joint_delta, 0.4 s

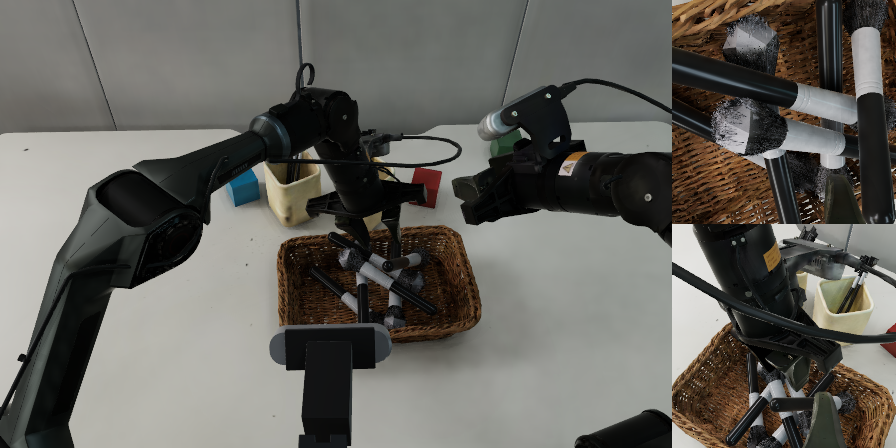R joints 20 52 -49 18 39 -25, 260 -177 342, 67 45 -59, 56 -83 0, 50. L joints -42 129 -115 -17 69 -27, 332 -78 160, -6 -34 -94, -19 -92 35, 40. Camera -240 -1 834, 66 -2 -75, -3 -100 0

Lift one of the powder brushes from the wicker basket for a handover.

R500500500500500500499 L462501482557507521501
